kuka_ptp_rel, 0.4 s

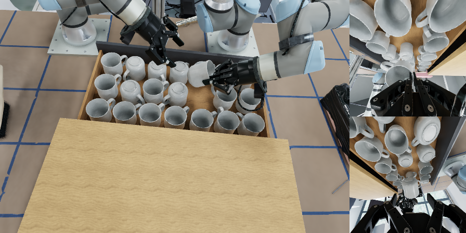R joints 110 -96 128 -151 -52 140, 351 71 261, 15 70 -69, -95 31 10, 87. L joints -73 -91 -116 -98 47 -48, 408 169 209, -19 -78 -60, 98 -21 -4, 8. Camera 878 14 795, -49 7 -87, 2 100 7

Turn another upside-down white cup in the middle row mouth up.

R: PTP_REL {A1 6.43, A2 3.83, A3 -11.55, A4 17.03, A5 -14.06, A6 -3.28}
R: GRIP(87.6)
L: PTP_REL {A1 -7.70, A2 3.14, A3 -0.35, A4 11.80, A5 12.32, A6 -15.95}
L: GRIP(0.0)
